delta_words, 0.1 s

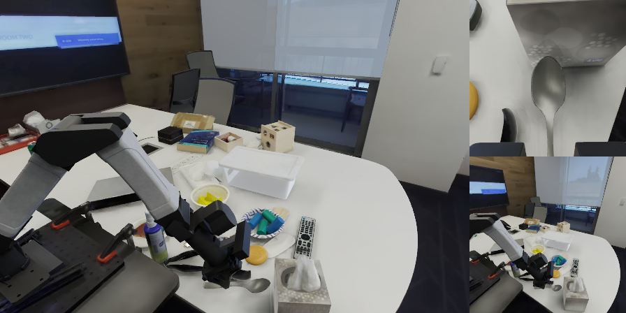R -41 593 423, 55 83 -6, -11 1 -99, 8. Camera 648, -1 46 89, 100 3 0

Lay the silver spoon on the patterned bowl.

R left 23 up 23 away 11 ccw 3 tipleft 2 close 8
